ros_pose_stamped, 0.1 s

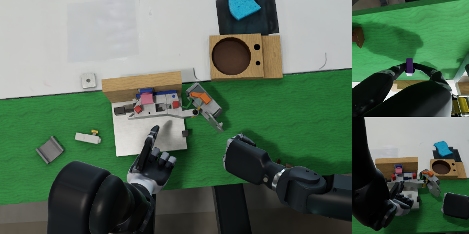R 370 -134 48, 49 -9 -87, 11 99 -4, 10, tips 7 100 170, 9 130 183, -6 94 121, -25 98 124, -43 98 120. L 420 59 154, 96 -30 0, 1 3 -100, 22, tips 5 116 163, 5 163 167, 14 113 108, 34 116 106, 51 119 104. Camera 306 23 1218, 13 -1 -99, -5 -100 0
right_pose: {position: {x: 0.3696, y: -0.1342, z: 0.0480}, orientation: {x: 0.050, y: 0.965, z: -0.032, w: 0.255}}
right_gripper: {position: 0.0095}
right_thumb: {thumb_x: 0.0066, thumb_y: 0.1001, thumb_z: 0.1704}
right_index: {index_x: 0.0086, index_y: 0.1304, index_z: 0.1834}
right_middle: {middle_x: -0.0064, middle_y: 0.0943, middle_z: 0.1206}
right_ring: {ring_x: -0.0246, ring_y: 0.0977, ring_z: 0.1237}
right_little: {little_x: -0.0429, little_y: 0.0984, little_z: 0.1200}
left_pose: {position: {x: 0.4205, y: 0.0585, z: 0.1541}, orientation: {x: -0.411, y: 0.574, z: -0.564, w: 0.428}}
left_gripper: {position: 0.0219}
left_thumb: {thumb_x: 0.0047, thumb_y: 0.1157, thumb_z: 0.1630}
left_index: {index_x: 0.0052, index_y: 0.1632, index_z: 0.1675}
left_middle: {middle_x: 0.0139, middle_y: 0.1127, middle_z: 0.1083}
left_ring: {ring_x: 0.0345, ring_y: 0.1157, ring_z: 0.1062}
left_little: {little_x: 0.0512, little_y: 0.1194, little_z: 0.1043}

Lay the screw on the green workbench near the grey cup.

right_pose: {position: {x: 0.3531, y: -0.1074, z: 0.0454}, orientation: {x: 0.040, y: 0.966, z: -0.016, w: 0.255}}
right_gripper: {position: 0.0000}
right_thumb: {thumb_x: 0.0067, thumb_y: 0.1001, thumb_z: 0.1704}
right_little: {little_x: -0.0429, little_y: 0.0984, little_z: 0.1199}
left_pose: {position: {x: 0.4206, y: 0.0588, z: 0.1543}, orientation: {x: -0.411, y: 0.574, z: -0.564, w: 0.428}}
left_gripper: {position: 0.0202}
left_thumb: {thumb_x: 0.0047, thumb_y: 0.1154, thumb_z: 0.1631}
left_index: {index_x: 0.0052, index_y: 0.1636, index_z: 0.1675}
